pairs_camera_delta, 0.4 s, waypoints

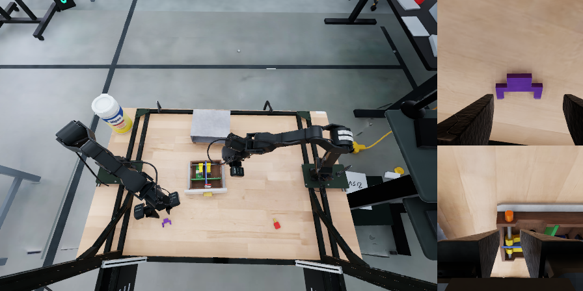R 45 74 892, -49 36 80, 4 92 -39, 24. L -244 306 823, 17 77 62, 94 -31 12, 43. Camera 920, 0 -40 -92

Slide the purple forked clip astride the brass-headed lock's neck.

R: position x=+0 y=+0 z=+0 rotation rx=+0.0 ry=-0.1 rz=+0.1 grip=+1 | L: position x=-4 y=+3 z=+3 rotation rx=-1.2 ry=+0.0 rz=+0.0 grip=-1
